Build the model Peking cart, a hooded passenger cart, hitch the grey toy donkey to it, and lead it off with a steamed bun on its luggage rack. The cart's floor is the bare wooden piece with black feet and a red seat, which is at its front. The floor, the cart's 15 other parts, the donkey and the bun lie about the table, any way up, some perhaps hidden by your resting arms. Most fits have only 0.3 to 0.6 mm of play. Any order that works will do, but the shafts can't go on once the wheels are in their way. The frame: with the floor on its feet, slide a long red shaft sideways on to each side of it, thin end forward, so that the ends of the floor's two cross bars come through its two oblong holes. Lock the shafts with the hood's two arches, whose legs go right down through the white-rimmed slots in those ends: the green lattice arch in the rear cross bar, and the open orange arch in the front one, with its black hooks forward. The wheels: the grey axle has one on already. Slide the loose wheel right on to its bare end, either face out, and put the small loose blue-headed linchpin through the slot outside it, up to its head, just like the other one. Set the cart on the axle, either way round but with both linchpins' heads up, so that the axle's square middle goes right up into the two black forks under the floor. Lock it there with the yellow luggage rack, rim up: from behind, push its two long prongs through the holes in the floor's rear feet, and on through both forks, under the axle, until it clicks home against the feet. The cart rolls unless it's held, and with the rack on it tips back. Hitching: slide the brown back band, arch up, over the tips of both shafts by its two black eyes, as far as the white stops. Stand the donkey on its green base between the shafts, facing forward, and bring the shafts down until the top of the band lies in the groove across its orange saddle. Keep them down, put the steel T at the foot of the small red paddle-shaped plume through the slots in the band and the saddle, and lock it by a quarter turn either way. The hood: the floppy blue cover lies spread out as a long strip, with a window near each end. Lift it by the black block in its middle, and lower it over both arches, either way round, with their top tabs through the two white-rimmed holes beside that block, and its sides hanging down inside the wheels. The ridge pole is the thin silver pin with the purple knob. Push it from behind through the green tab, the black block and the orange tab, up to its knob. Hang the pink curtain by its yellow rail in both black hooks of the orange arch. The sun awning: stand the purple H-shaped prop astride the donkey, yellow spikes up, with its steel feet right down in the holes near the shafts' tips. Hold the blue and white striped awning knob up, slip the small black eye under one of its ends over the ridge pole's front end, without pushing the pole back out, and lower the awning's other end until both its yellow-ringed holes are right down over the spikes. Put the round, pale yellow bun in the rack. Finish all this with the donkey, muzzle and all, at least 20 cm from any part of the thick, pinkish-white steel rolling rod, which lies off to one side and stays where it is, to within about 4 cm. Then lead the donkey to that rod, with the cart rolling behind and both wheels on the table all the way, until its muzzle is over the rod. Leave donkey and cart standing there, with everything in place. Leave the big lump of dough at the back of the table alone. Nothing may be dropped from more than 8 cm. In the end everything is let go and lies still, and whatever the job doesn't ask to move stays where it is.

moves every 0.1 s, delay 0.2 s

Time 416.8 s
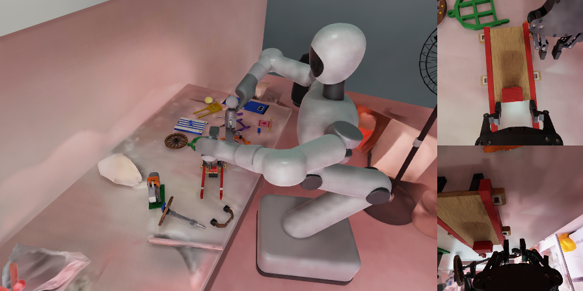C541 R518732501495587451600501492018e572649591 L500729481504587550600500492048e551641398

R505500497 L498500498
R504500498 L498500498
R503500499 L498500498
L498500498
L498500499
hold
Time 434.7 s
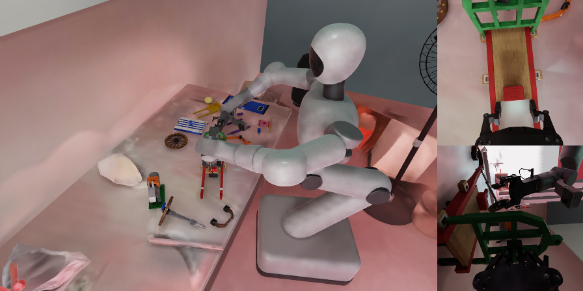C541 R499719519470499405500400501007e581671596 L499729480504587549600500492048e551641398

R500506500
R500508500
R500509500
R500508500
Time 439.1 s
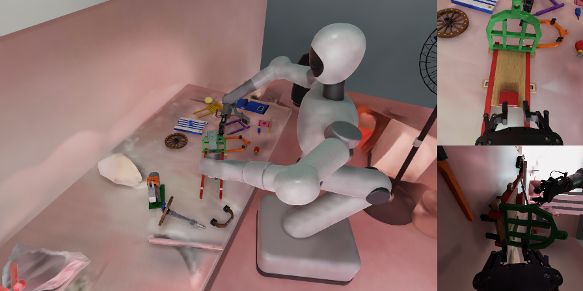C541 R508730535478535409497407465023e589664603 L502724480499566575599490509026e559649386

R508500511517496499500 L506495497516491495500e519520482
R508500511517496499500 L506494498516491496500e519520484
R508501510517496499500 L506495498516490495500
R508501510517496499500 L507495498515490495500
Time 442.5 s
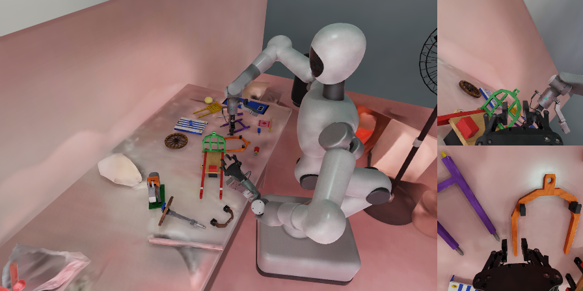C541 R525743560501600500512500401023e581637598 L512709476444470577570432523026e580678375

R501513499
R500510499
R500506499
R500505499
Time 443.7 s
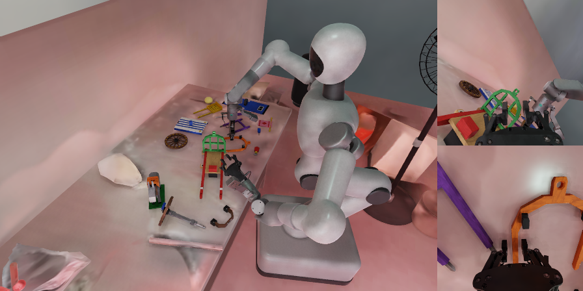C541 R525751559500600500512500401023e580642598 L512709475444470577570432523026e580678375

R500500499499500500477
R500501500500501500487
R500501500500501500492
R500500500500500500492
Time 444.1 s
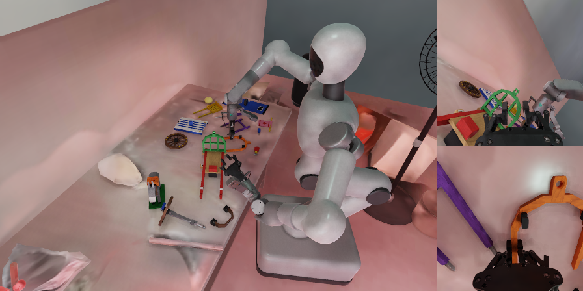C541 R524751559500600500512500401009e580643598 L512709475444470577570432523026e580678375

R501500500500500499492
R501500499
R500501500
hold
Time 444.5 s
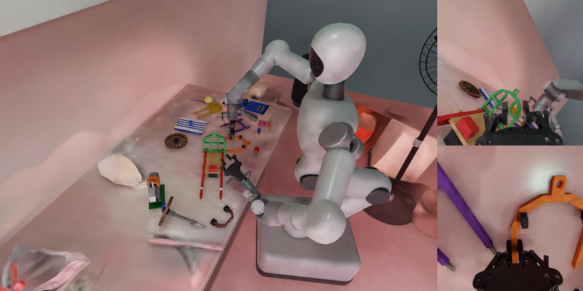C541 R525751559501600500511500401009e580642598 L512709475444470577570432523026e580678375

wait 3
R500485500 L498498504
R500470500 L495496508
R498461499 L493495510
R498461500 L496496507
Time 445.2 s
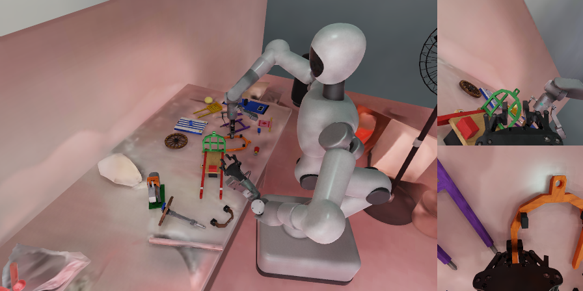C541 R525746559502600500511500401009e581640598 L511708477444470577569432524026e580679376

R498461500 L498498502
R497461500
R497461499499500502492
R496461497e511486503
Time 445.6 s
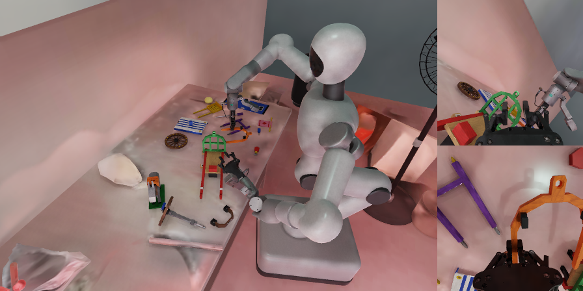C541 R525731559502600500511500401009e584633599 L510707478444469577570432523026e579679376

R496462497499501503492
R491464489497502505492
R488466483496503507492
R487469481496503508492
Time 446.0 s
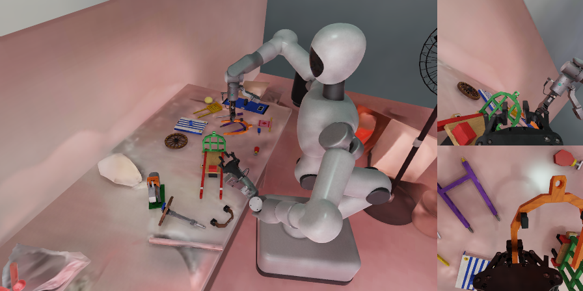C541 R523717557499600498509498400009e588627600 L510707478444469577570432523026e579679376

R485475477495504510492
R482480472494505511492
R484484473494505510492
R484486473494505510492
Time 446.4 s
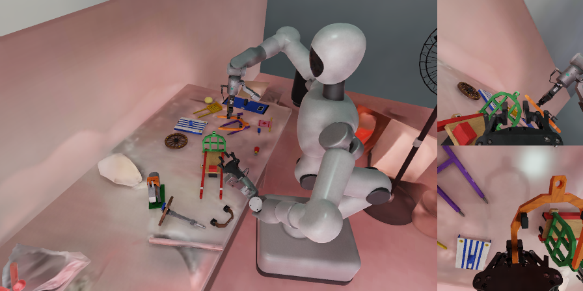C541 R517707548485599491503492400009e589624600 L510707478444470577570432523026e579679376

R483486471494505511492
R485488473495504509492
R486489472494504509492
R483488470493505511492e494508499
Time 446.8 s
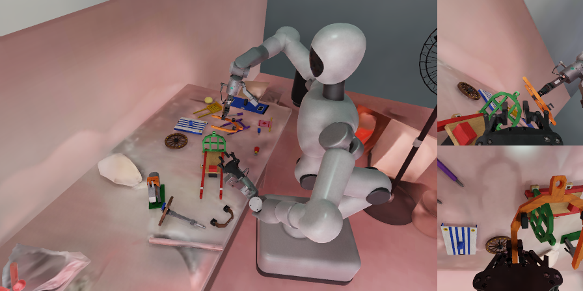C541 R510702538470594486497484401009e589624599 L510707478444470577570432523026e579679376

R486489473494504509492e494508499
R487490473494504509492
R484488471494505511492
R487490473495504509492
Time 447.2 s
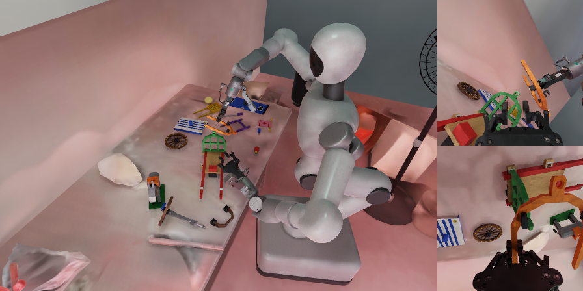C541 R503697528456588481493475403009e586626598 L510707478444470577570432523026e579679376

R486492472494504509492
R485492471494504510492
R488494473495504509492
R494497484497502504492e492508496
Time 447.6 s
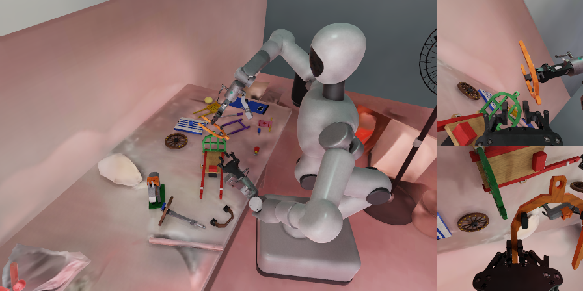C541 R496694517442578478490466406009e582626595 L510707478444470577570432523026e579679376

R496504489498501503492e493510498
R494508490497502504492
R496510488497501503492
R497509491498501502492
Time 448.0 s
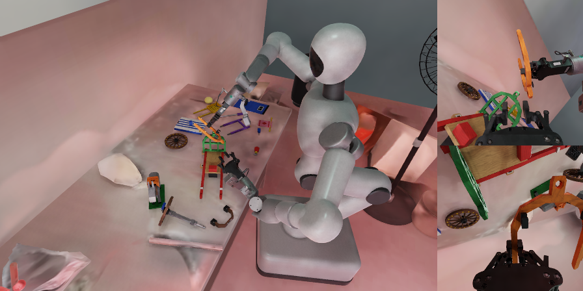C541 R492694512435573477489462408009e578629593 L510707478444470577570432523026e579679376

R497507493499501502492
R498505494499501502492
R498505494
R498505494499500501492
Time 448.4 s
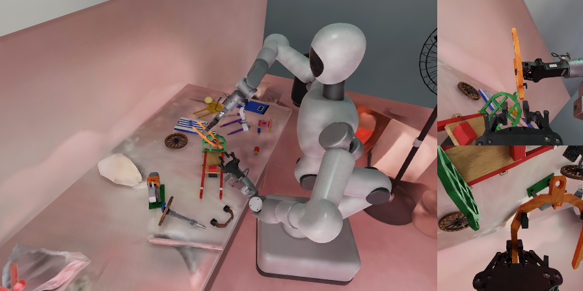C541 R491697509433570477489460409009e576630591 L510707478444470577570432523026e579679376

R497504495499501502492
R498504496499501502492
R500503497
hold
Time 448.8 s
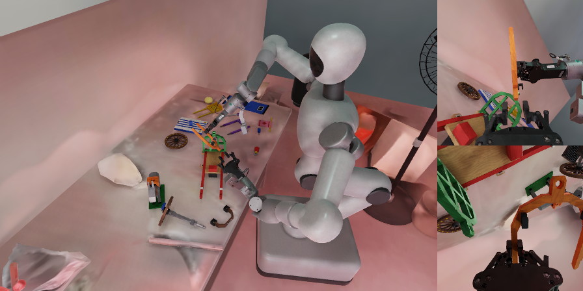C541 R489698507431568477489458410009e574631590 L510707478444470577570432523026e579679376

hold
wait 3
L496498507
L491497513
L493496511501500500500
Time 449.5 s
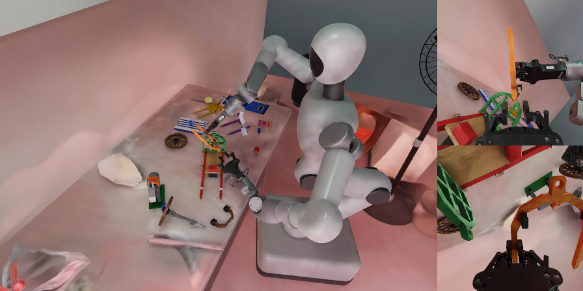C541 R490699506431568477489458410009e574632590 L509707479444470577569432524026e578679377

L494496509
L493497509
L494496509
L495497507
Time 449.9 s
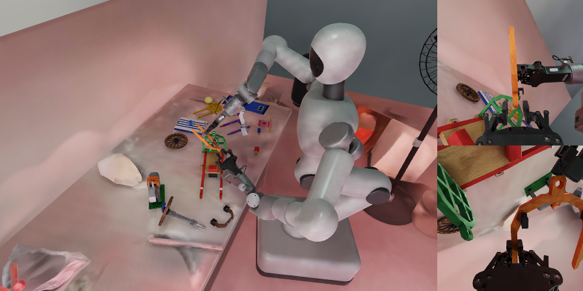C541 R490699506431568477489458410009e574632590 L506706483444470577569432523026e576680379

L496498506
L496498506
L497498504
L497498504
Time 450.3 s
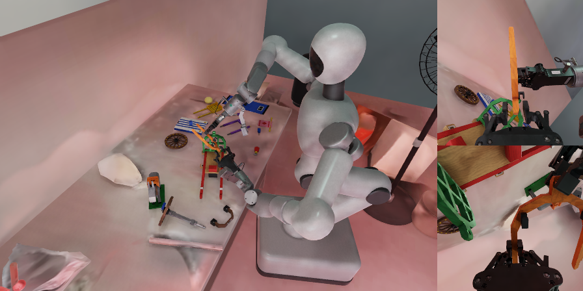C541 R490699506431568477489458410009e574632590 L504705485444470577569432523026e574680380

L496498505
L497499505
L499499502
hold
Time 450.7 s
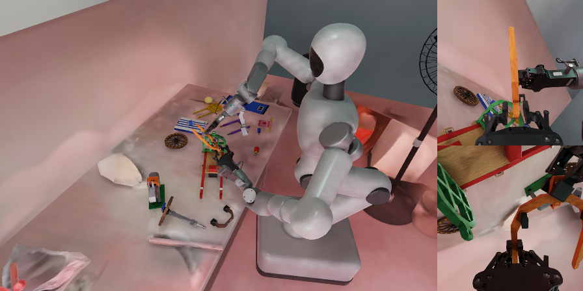C541 R490699506431568477489458410009e574632590 L503704487444469577569432523026e573681381

L500500500500500500475
L500500500500500500475
L500500500500500500486
L500500500500500500491
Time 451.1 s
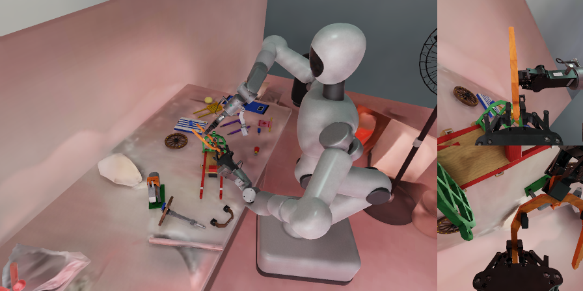C541 R490699506431568477489458410009e574632590 L503704487444469577569432523010e573681381

L500500500500500500491
L500500500500500500491
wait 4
R500500500500500500514
R500500500500500500512
R500500500500500500510
hold
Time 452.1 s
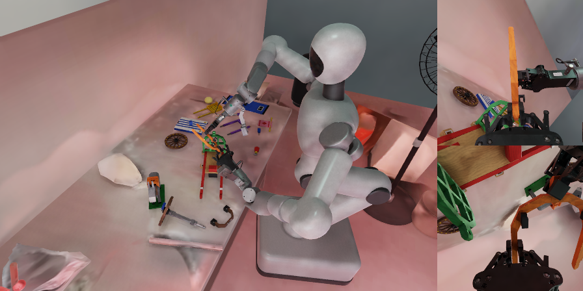C541 R490699506431568477489458410018e574632590 L503704487444469577569432523010e573681381

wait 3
R501498501
R503497501
R505495502
R506493502
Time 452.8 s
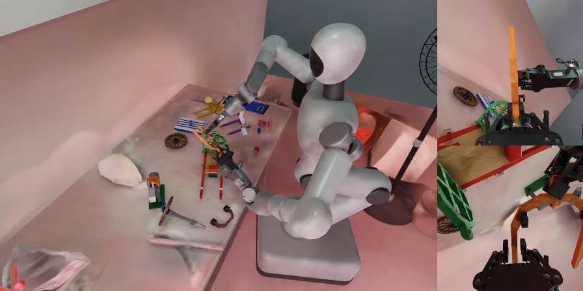C541 R490698507431568477489458410019e575631590 L503704487444469577569432523010e573681381

R509490503
R512488503
R514485504
R514483505
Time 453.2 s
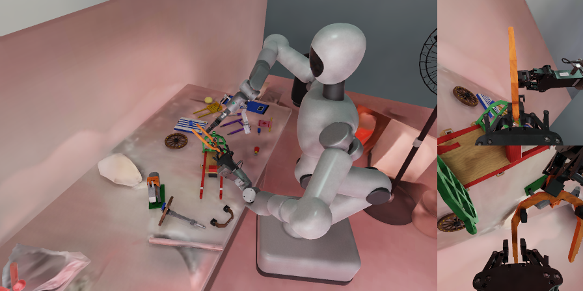C541 R494695508431568477489458410019e577630592 L503704487444469577569432523010e573681381

R508489503
R502495500
hold
hold
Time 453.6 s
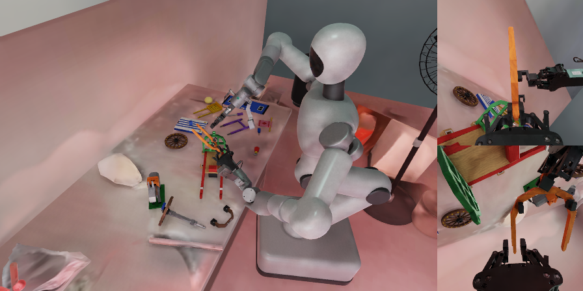C541 R497691509431568477489458410019e581629595 L503704487444469577569432523010e573680381

R502492512 L496497497496498503491
R504485525 L491494495491496506491
R502482529 L491491494490495506491
R502482529 L492491494490495506491
R503481531 L492491494489496506491
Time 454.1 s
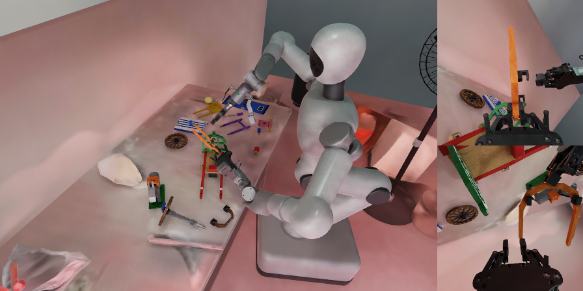C541 R499687517431569477489458410019e587629600 L500703485442474577572439533010e573677379

R502482528 L492491495490496506491
R501489515e512508509 L491491495488495507491
R500496504e503506503 L491491494485495508491
L491490494484495508491
